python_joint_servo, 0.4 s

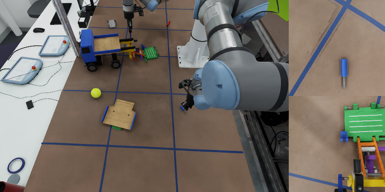R joints 42 -38 90 -107 116 225, 535 -87 191, 0 0 -100, -22 98 0, 9. L joints 5 -45 -123 -149 -86 -35, 119 554 79, 0 0 -100, -85 -52 0, 28. Camera 379 1118 998, 2 -57 -82, -100 -3 0
right.servo_j([0.732, -0.672, 1.569, -1.871, 2.023, 3.921])
right.gripper.move(0.009)
left.servo_j([0.087, -0.777, -2.148, -2.603, -1.502, -0.618])
left.gripper.move(0.028)

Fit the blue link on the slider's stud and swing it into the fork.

right.servo_j([0.715, -0.654, 1.559, -1.863, 2.011, 3.941])
right.gripper.move(0.000)
left.gripper.move(0.029)
